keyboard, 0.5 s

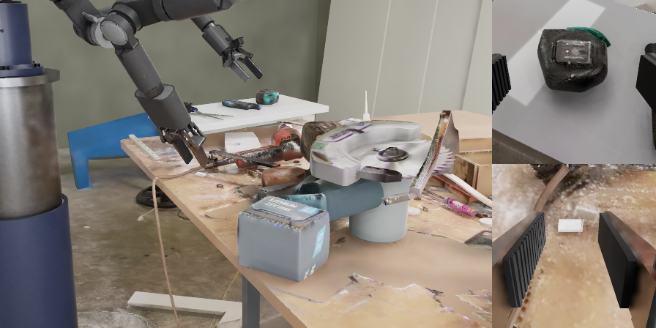R -107 305 1167, 35 81 47, 81 0 -59, 35. L 25 195 1668, 65 68 -34, -48 2 -88, 74. Camera 348, 0 26 96, 100 0 0

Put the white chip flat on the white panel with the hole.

R> d2 f3 w3 x1
